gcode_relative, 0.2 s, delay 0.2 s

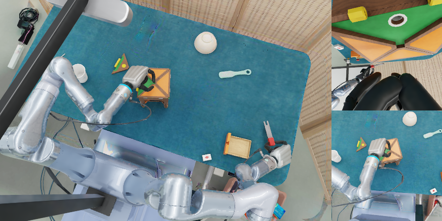R 369 -563 62, 73 40 -56, 48 -88 0, 20, tips -20 91 115, -41 108 143, -39 76 93, -50 75 74, -64 75 60. L 398 0 203, 16 -75 -65, 99 13 10, 14, tips 9 96 116, 33 107 145, 30 72 85, 43 78 70, 57 75 56. Camera 7 -193 1224, 28 10 -95, 34 -94 0

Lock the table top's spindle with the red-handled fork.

T1 G91 G1 X1.8 Y17.8 Z5.7 A-0.1 B0.1 C4.2 S0.0
T2 G91 G1 X0.0 Y0.0 Z0.0 A0.0 B0.0 C0.0 S15.1
